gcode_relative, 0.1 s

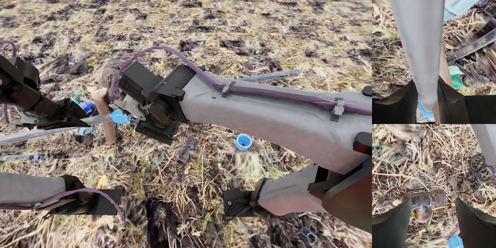R 200 7 386, 26 29 -92, 93 -34 15, 59. L 239 297 363, 4 -20 -98, 99 16 0, 23. Camera -13 -53 818, 48 1 -88, 1 -100 -1

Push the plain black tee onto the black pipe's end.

T1 G91 G1 X1.3 Y-5.2 Z-1.0 A-1.4 B0.9 C5.7 S59.2
T2 G91 G1 X0.0 Y0.0 Z0.0 A0.0 B0.0 C0.0 S11.6
